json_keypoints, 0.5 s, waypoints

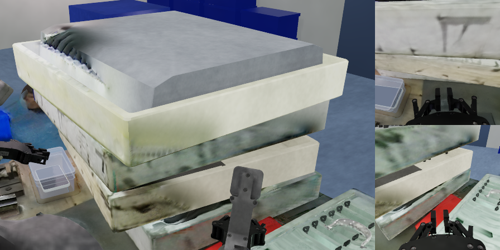R 487 -170 241, 93 33 -18, 33 -94 -2, 12. L 479 323 237, 86 -28 -43, -32 -95 -1, 11. Camera -90 -397 703, 79 46 -42, 51 -86 1
{"right": {"points": [376.3, -210.2, 262.2, 482.0, -155.1, 241.1, 492.8, -185.3, 240.5]}, "left": {"points": [375.6, 356.6, 288.4, 473.7, 307.9, 237.0, 483.5, 337.5, 237.1]}}

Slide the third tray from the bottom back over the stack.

{"right": {"points": [445.5, -175.7, 301.6, 533.6, -93.9, 295.6, 546.0, -109.6, 295.4]}, "left": {"points": [400.9, 371.4, 309.7, 507.9, 318.2, 294.8, 515.2, 336.8, 294.7]}}
